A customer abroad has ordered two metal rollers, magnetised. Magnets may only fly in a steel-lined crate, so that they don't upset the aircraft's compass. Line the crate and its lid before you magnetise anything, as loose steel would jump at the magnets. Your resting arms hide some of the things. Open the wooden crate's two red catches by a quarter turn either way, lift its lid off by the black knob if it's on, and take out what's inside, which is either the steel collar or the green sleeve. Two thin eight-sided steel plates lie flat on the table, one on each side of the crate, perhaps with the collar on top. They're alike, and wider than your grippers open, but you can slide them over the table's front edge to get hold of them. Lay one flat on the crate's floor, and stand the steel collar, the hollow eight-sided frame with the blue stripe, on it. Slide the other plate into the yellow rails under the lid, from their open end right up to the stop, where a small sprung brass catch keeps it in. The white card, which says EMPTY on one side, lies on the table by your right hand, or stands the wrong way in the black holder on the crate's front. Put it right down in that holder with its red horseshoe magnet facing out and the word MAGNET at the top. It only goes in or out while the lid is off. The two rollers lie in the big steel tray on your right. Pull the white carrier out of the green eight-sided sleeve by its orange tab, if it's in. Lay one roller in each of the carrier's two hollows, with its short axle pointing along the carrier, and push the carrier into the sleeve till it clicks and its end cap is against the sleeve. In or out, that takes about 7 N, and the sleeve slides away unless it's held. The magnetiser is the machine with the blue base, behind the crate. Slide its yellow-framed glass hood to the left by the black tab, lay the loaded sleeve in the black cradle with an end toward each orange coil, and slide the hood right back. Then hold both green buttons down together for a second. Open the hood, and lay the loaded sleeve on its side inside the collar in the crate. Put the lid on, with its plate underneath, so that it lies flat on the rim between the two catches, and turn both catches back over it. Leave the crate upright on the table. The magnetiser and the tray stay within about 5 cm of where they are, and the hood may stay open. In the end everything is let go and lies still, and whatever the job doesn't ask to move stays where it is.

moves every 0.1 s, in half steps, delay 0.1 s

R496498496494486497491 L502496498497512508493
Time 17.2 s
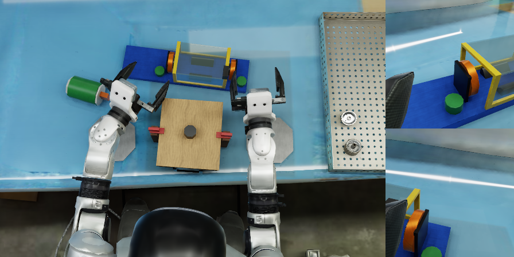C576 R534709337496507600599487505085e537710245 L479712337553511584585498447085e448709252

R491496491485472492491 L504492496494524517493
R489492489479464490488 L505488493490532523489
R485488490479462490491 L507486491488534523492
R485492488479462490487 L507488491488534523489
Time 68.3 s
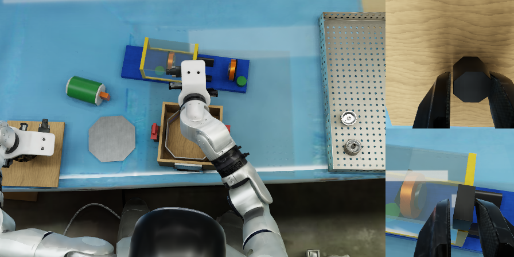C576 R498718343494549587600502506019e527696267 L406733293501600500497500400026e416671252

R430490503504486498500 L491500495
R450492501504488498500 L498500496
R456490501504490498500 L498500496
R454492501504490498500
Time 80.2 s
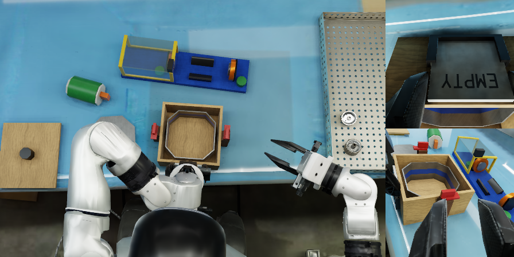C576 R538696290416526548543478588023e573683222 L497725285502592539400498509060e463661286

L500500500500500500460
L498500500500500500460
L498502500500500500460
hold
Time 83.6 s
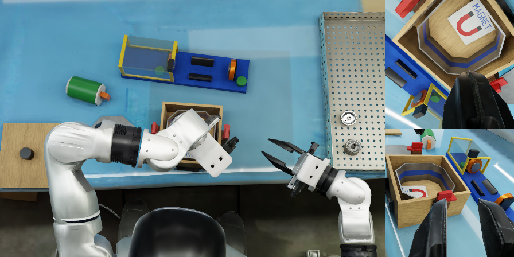C576 R536696291419525553547475585023e572684220 L500699296502598517426513434000e456647283

L508492501
L506494501
L504496502
hold
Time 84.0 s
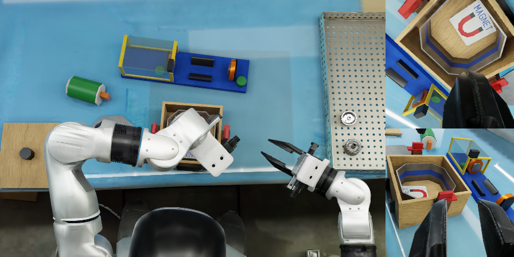C576 R536697291418524552547475585023e572684220 L500699296503599517427514434000e456647283

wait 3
L498510500496516500540
L498522502490530503540
L496530504488540503540
L495532507486542503536
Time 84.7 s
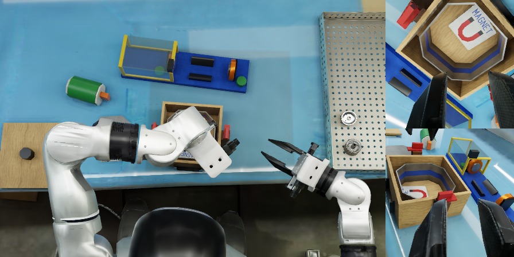C576 R536696291418524553547475585023e572684220 L501701296505599512418511444045e454649283

L492532505486542503523
L492532505486544503509
L492532505486544503500e504512504
L494532505486544505500e513510505
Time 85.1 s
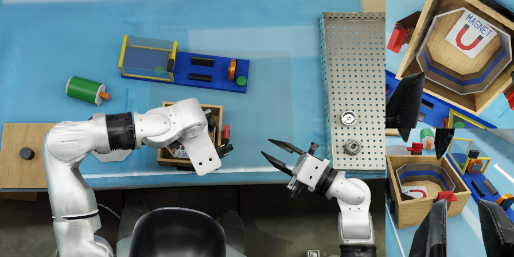C576 R536696291418524553547475585023e572684220 L500706297506600503407506463067e453653284

L494532503484542504500
L496532502484542504500
L492532503486540503500
L492526503488534503500
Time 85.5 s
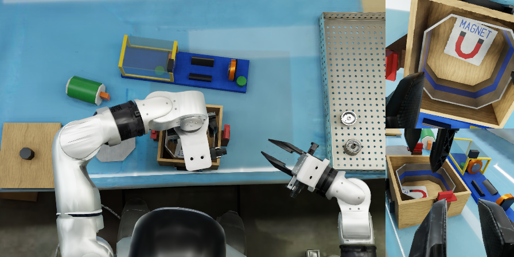C576 R536696291418524553547475585023e572684220 L500711297503600493401503488067e457656285

L490520503490528503500
L492512501492516503500e518498500
L494512501494516503500e518496500
L496516498490518501500
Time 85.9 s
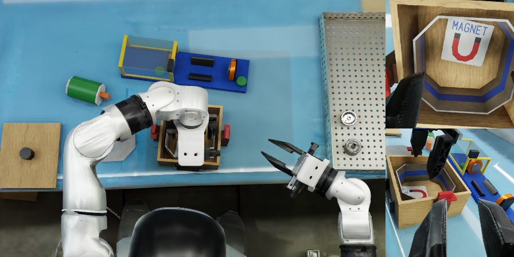C576 R536696291418524553547475585023e572684220 L499714299499599489400500504067e461659286

L496518498490522501500
L494516501490518501500
L492510501494510501500
L496506498
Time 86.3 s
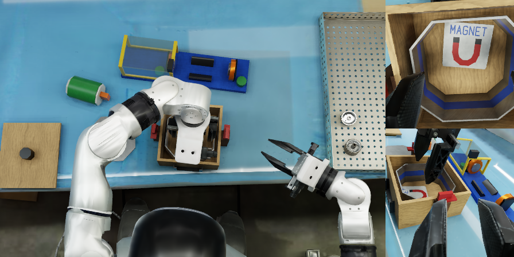C576 R536696291418524553547475585023e572684220 L499717299497599485401500516067e465661286

L496502496
L498502498
L498502498
L498502496
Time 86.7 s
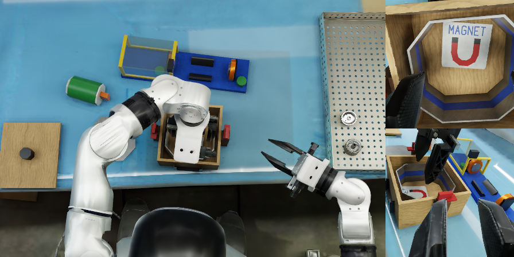C576 R536696291418524553547475585023e572684220 L499717299497599484401500517067e465662286

L498502496
L498502496
hold
hold
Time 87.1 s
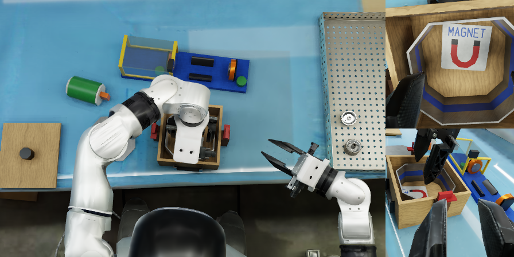C576 R536696291418524553547475585023e572684220 L498717299497599483401500517067e465662286

hold
L500516500
L500530500
L498540502
L498542502
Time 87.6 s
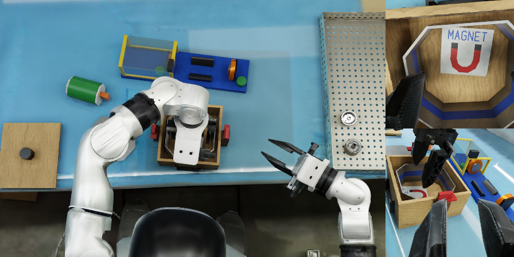C576 R536696291418524553547475585023e572684220 L498720298498598482401500516067e465664286

L498540502
L498534502
L498528502
L498518502
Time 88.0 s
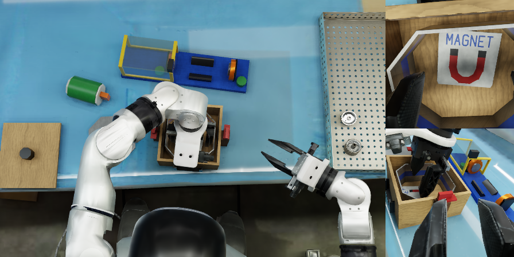C576 R536696291418524553547475585023e572684220 L498727298498598483401501516067e466667285

L500514502
L500514500
L500518500
L498518500
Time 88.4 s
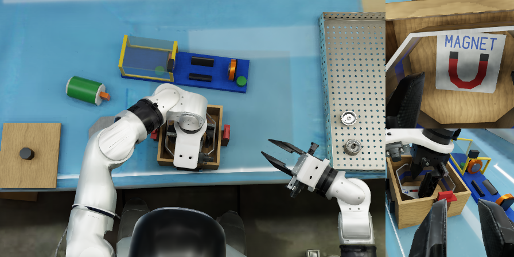C576 R536696291418524553547475585023e572684220 L498730298498598483401501516067e467669285

L498518502
L500512502
L500506502
hold
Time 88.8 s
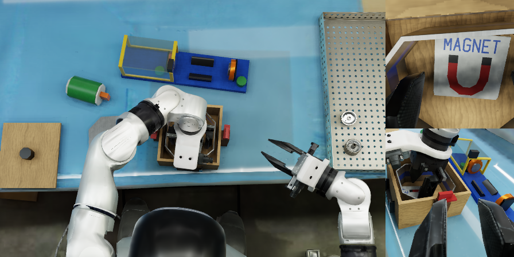C576 R536696291418524553547475585023e572684220 L498732298498599483401500516067e467670285

hold
hold
L498508500
L498512500
L498514500500502502500
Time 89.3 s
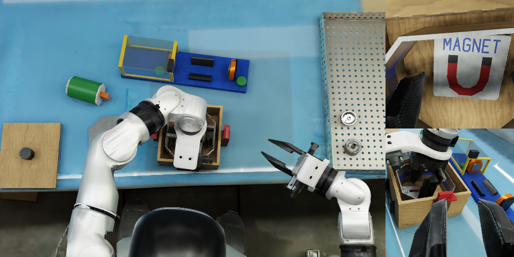C576 R536696291418524553547475585023e572684220 L498733298498599483401500516067e468671285

L500514502
L498516502500500504500
L496516502
L496510502
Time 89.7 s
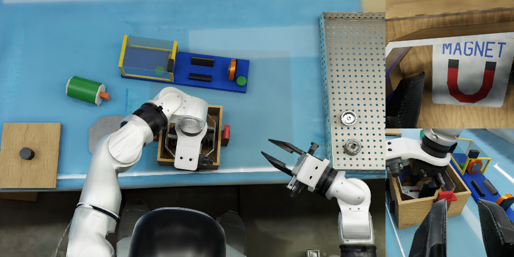C576 R536696291418524553547475585023e572684220 L498735298496598483401499517067e470673284

L498508502
L500506500
L500506498
L498506498
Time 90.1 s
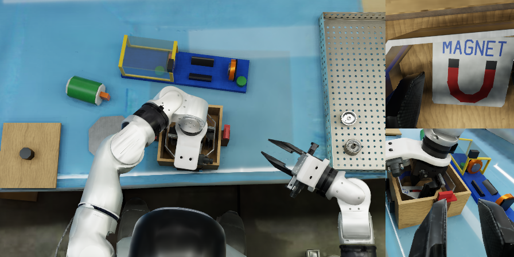C576 R536696291418524553547475585023e572684220 L498735298497598483402500518067e470673284

L498506498
L498506500
L498506500
L498506498500500502495
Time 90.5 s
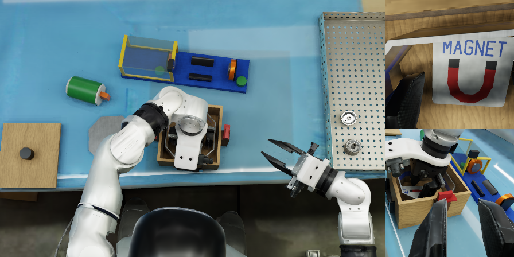C576 R536696291418524553547475585023e572684220 L498735298497598483402500517067e470673284

L498506498500500502495
L496504498500500502492
L496504498500500502492
L494504499500500504492
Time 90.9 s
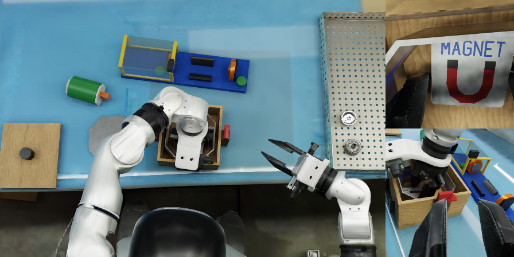C576 R536696291418524553547475585023e572684220 L499735298498598483401501517060e470673284

L492502501500500504492
L492502501500500504495
L492502501500500504506
L492504501
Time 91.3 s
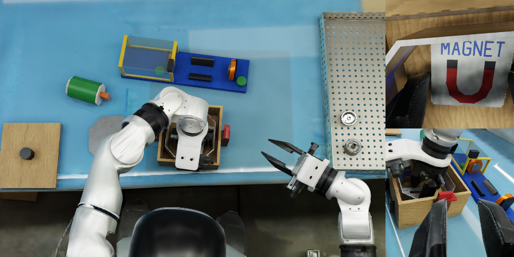C576 R536696291418524553547475585023e572684220 L499735298498598483401501517060e470673284

L492504501
L492504501
L492502501
L492502501
L492504501
L492494503
L494484505
L497474506
L505464508
L509444507
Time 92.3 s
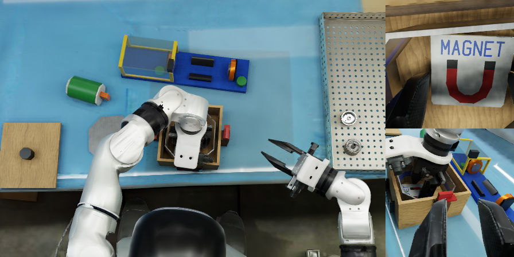C576 R536696291418524553547475585023e572684220 L498733299495598483401497516060e470671284

L507428509
L507418507
L507416505
L506424503499496494500
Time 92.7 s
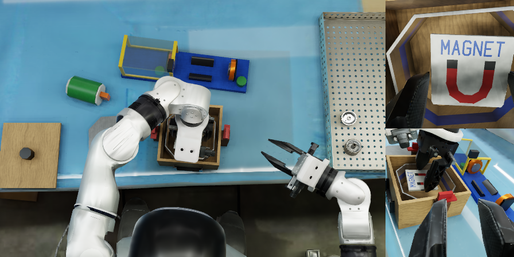C576 R536696291418524553547475585023e572684220 L498722301494598484401497516060e468666285

L508432503499490490500
L510452501499478486500
L512466501498468480500e466458500
L512474501498464478500e461458496
